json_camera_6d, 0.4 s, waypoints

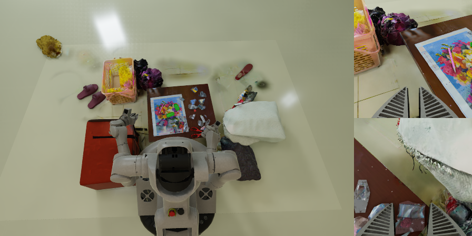R 325 111 1584, 33 4 94, 77 57 -30, 58. L -336 -26 1537, 20 -26 94, 96 25 -14, 17. Camera 1484, 0 -46 -89
{"right": {"position": [0.325, 0.111, 1.584], "rotation": [0.549, -0.821, -0.157, 0.766, 0.569, -0.298], "gripper": 0.058}, "left": {"position": [-0.336, -0.026, 1.537], "rotation": [0.198, -0.933, -0.299, 0.959, 0.248, -0.138], "gripper": 0.017}}

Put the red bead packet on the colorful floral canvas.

{"right": {"position": [0.327, 0.112, 1.590], "rotation": [0.552, -0.822, -0.136, 0.769, 0.566, -0.298], "gripper": 0.052}, "left": {"position": [-0.336, -0.026, 1.537], "rotation": [0.199, -0.933, -0.300, 0.959, 0.249, -0.138], "gripper": 0.018}}
